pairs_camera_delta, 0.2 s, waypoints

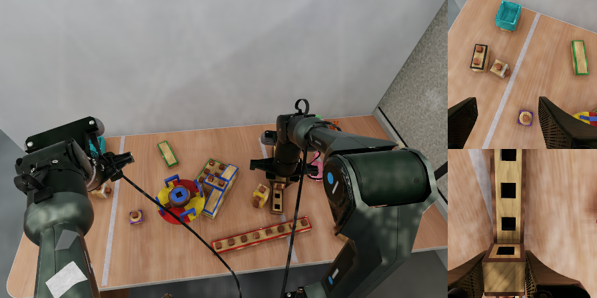R 150 89 706, 0 61 80, 99 9 -7, 31. L -263 56 529, -25 14 96, 88 -39 29, 58. Camera 657, 0 -60 -80

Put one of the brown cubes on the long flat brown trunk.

R: position x=+1 y=+8 z=+2 rotation rx=-0.6 ry=+0.3 rz=+0.3 grip=-31 | L: position x=+0 y=+0 z=+0 rotation rx=+0.1 ry=+0.0 rz=+0.1 grip=+2
